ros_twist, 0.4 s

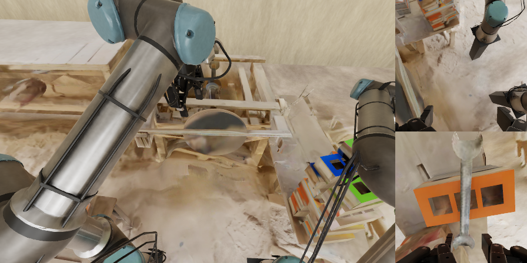R 431 -677 233, -32 12 -94, -34 -94 0, 44. L 362 66 533, -13 -22 -97, -91 42 2, 88. Camera -71 37 896, 68 2 -73, 4 -100 1

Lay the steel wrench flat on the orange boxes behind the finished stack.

right_twist: {linear: {x: 0.000, y: 0.000, z: 0.000}, angular: {x: 0.00, y: 0.00, z: 0.00}}
right_gripper: {position: 0.045}
left_twist: {linear: {x: 0.000, y: 0.000, z: 0.000}, angular: {x: 0.00, y: 0.00, z: 0.00}}
left_gripper: {position: 0.088}
